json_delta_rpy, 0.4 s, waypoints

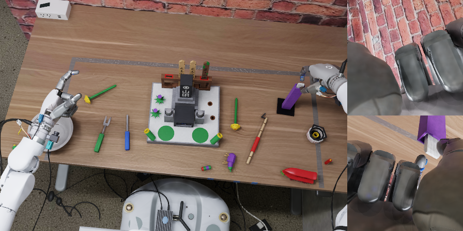R 631 -406 205, 3 26 -97, -99 16 1, 24, tips -23 -147 238, -21 -178 239, -2 -142 143, 18 -144 136, 36 -150 126. L 483 333 321, 37 -91 18, 89 29 -35, 95, tips -62 112 232, -64 223 230, -14 143 136, 7 145 130, 26 152 122. Camera -9 -10 1352, 38 4 -92, 10 -100 0

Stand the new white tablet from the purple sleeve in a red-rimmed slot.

{"right": {"position": {"x": 2.0, "y": 2.4, "z": -14.6}, "rotation": {"roll": -0.1, "pitch": 0.1, "yaw": 1.5}, "grip": 0.23}, "left": {"position": {"x": 0.2, "y": -0.1, "z": -0.2}, "rotation": {"roll": 0.0, "pitch": 0.0, "yaw": 0.1}}}
